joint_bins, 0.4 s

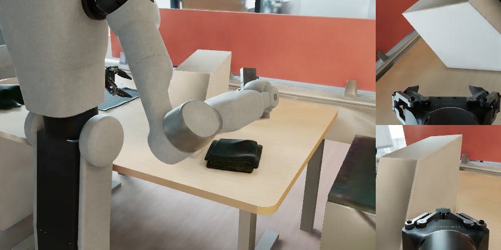R joints -95 51 50 107 30 -15 -47, 420 -283 159, 69 62 -37, 64 -76 -9, 0. L joints 91 -45 -22 -130 -1 28 21, 408 108 160, 68 -53 -51, -73 -54 -42, 102. Camera -725 -808 594, 80 47 -38, 50 -86 -1

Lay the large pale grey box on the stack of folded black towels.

163 123 102 97 130 143 110 0 72 123 175 148 154 128 148 255
